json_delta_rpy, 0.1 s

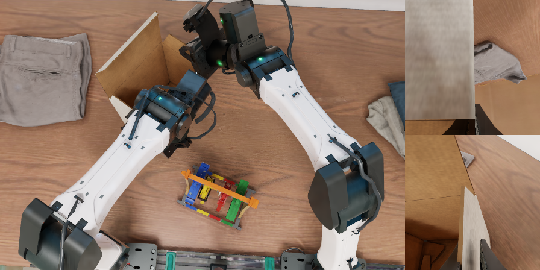R 458 103 230, 36 74 -57, 81 -55 -20, 14. L 303 207 208, 35 57 -74, -84 55 3, 3. Camera 48 39 921, 29 2 -96, 6 -100 0

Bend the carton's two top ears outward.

{"right": {"position": {"x": -0.2, "y": 0.7, "z": 0.4}, "rotation": {"roll": 0.1, "pitch": 0.1, "yaw": -0.1}, "grip": 0.00}, "left": {"position": {"x": 0.3, "y": 0.2, "z": 0.3}, "grip": 0.00}}
